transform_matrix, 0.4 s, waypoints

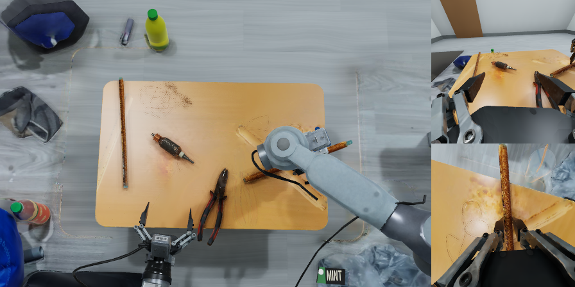R 559 -109 19, 9 -24 -97, -94 -35 0, 19. L 425 223 110, 96 -11 -26, -12 -99 -1, 101. Camera 296 116 1365, 22 0 -98, 2 -100 1
right matrix: 0.340 -0.936 0.092 0.559 -0.903 -0.352 -0.244 -0.109 0.261 0.000 -0.965 0.019; gripper: 0.019
left matrix: 0.258 -0.115 0.959 0.425 -0.039 -0.993 -0.109 0.223 0.965 -0.010 -0.260 0.110; gripper: 0.101

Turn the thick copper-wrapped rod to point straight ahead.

right matrix: 0.346 -0.933 0.099 0.559 -0.902 -0.360 -0.238 -0.109 0.258 -0.007 -0.966 0.035; gripper: 0.000
